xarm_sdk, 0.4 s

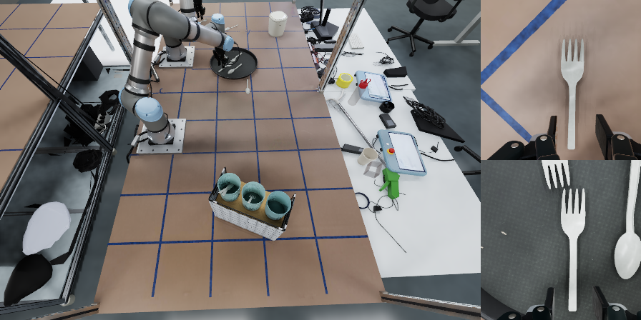R 340 218 45, -1 -1 -100, 68 -74 0, 40. L 150 854 50, 0 0 -100, 74 -67 0, 40. Camera 427 -1104 1022, 2 48 -88, 100 -4 0
right.set_servo_cartesian([340.1, 218.2, 45.4, 180.0, 0.5, 42.7])
right.set_gripper_position(386)
left.set_servo_cartesian([150.3, 854.2, 50.5, 180.0, -0.3, 47.6])
left.set_gripper_position(387)

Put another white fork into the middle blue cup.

right.set_servo_cartesian([340.5, 216.9, 22.4, 180.0, 0.4, 42.6])
right.set_gripper_position(383)
left.set_servo_cartesian([150.2, 854.1, 50.3, 180.0, -0.3, 47.6])
left.set_gripper_position(383)
